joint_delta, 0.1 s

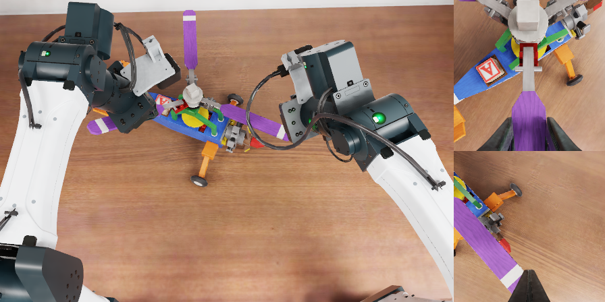R joints 24 84 81 -53 1 1, 346 -101 257, 53 21 -82, 37 -93 0, 0. L joints -7 99 99 -74 17 47, 363 153 239, 22 -33 -92, -83 -56 0, 25. Camera 24 20 904, 36 0 -93, -3 -100 -1

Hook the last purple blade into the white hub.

L495499490512497496475
